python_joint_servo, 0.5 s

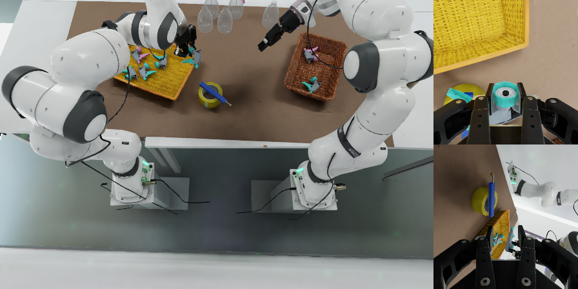R joints 2 11 4 -110 53 81 126, 438 -140 232, -52 73 -44, -44 21 87, 41. L joints -9 -18 -26 -137 -20 136 -77, 447 149 184, 18 -22 -96, 85 -46 27, 32. Camera -278 19 1054, 33 1 -94, 3 -100 0
right.servo_j([0.037, 0.183, 0.062, -1.916, 0.932, 1.418, 2.204])
right.gripper.move(0.041)
left.servo_j([-0.150, -0.309, -0.454, -2.391, -0.346, 2.382, -1.344])
left.gripper.move(0.032)

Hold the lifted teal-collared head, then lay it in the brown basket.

right.servo_j([0.144, 0.263, 0.154, -1.916, 1.098, 1.523, 2.224])
right.gripper.move(0.040)
left.servo_j([-0.327, -0.332, -0.480, -2.412, -0.416, 2.530, -1.060])
left.gripper.move(0.000)
